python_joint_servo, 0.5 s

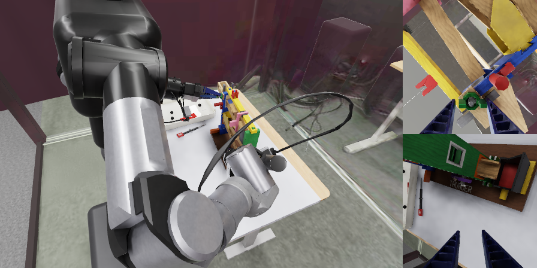R joints 8 -74 19 -119 -94 39 -86, 256 -220 172, 29 59 -75, 17 -80 -57, 29. L joints 29 14 -24 -121 -125 -5 94, 340 87 233, 88 -40 -24, 8 63 -77, 40. Camera -19 -605 821, 26 64 -72, 92 -38 0
right.servo_j([0.132, -1.299, 0.335, -2.070, -1.644, 0.679, -1.506])
right.gripper.move(0.029)
left.servo_j([0.503, 0.244, -0.414, -2.119, -2.185, -0.088, 1.634])
left.gripper.move(0.040)

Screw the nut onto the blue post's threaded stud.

left.servo_j([0.525, 0.313, -0.462, -2.130, -2.167, -0.006, 1.631])
